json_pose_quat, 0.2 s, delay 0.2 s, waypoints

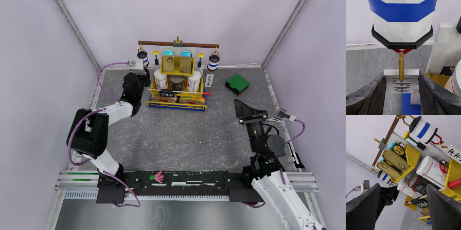R 255 -227 299, 95 12 30, 32 -45 -83, 50. L 504 190 217, 99 -10 -5, -10 -99 0, 34. Camera -108 16 857, 49 3 -87, 1 -100 -3
{"right": {"position": [0.255, -0.227, 0.299], "rotation": [0.450, -0.529, 0.265, -0.669], "gripper": 0.050}, "left": {"position": [0.504, 0.190, 0.217], "rotation": [0.037, 0.723, -0.036, 0.689], "gripper": 0.034}}

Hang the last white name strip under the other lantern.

{"right": {"position": [0.255, -0.227, 0.298], "rotation": [0.450, -0.528, 0.266, -0.670], "gripper": 0.051}, "left": {"position": [0.509, 0.188, 0.213], "rotation": [0.036, 0.726, -0.035, 0.686], "gripper": 0.000}}
